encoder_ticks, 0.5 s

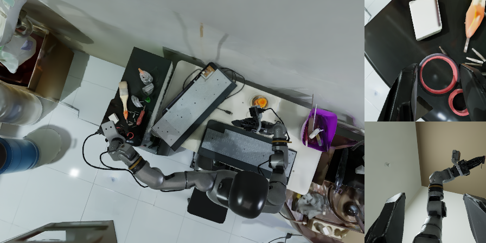R joints -62 -12 23 52 93 80 57, 263 77 219, -20 89 41, -10 40 -91, 48. L joints 85 83 97 44 -52 64 -49, 50 544 199, 42 39 -82, 69 -72 1, 33. Camera 75 248 1243, 10 5 -99, 35 -94 -1
1348,1913,2313,2639,3106,2962,2693,48,3010,2991,3154,2549,1453,2777,1489,33

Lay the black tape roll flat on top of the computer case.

1348,1913,2313,2639,3106,2962,2693,49,2840,2973,2935,2555,1396,2688,1562,0
